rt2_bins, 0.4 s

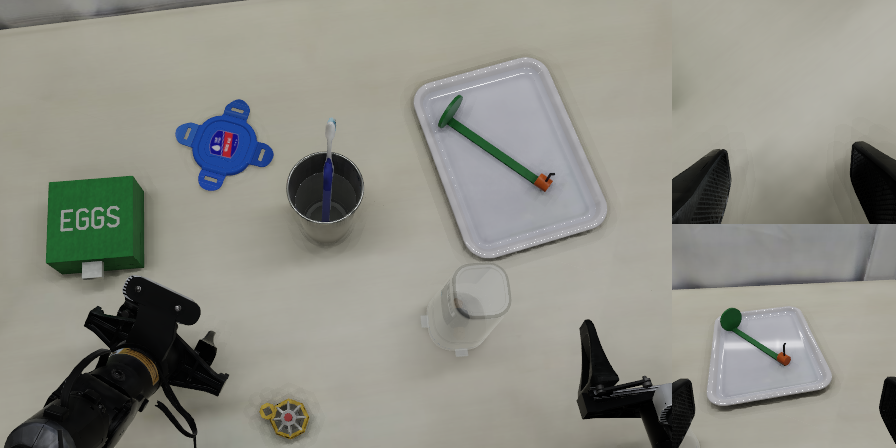R 179 -300 182, 96 0 -27, -1 -100 -4, 99. L 267 179 47, 48 -21 -85, -55 -82 -11, 65. Camera 90 17 914, 31 -4 -95, -13 -99 0

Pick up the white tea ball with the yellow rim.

0 128 128 128 128 128 128 0 104 129 128 122 180 202 92
